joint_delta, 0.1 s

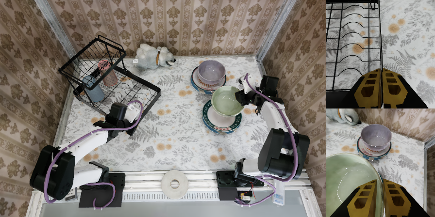R joints -16 79 50 -18 -24 -30, 372 -342 148, 70 22 -69, 36 -93 7, 10. L joints -23 70 29 -13 7 9, 264 169 64, 48 -35 -80, -56 -83 2, 2. Camera -162 8 948, 50 2 -87, -1 -100 -3

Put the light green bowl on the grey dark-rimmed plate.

R500499498483494513490 L509485486467494516537
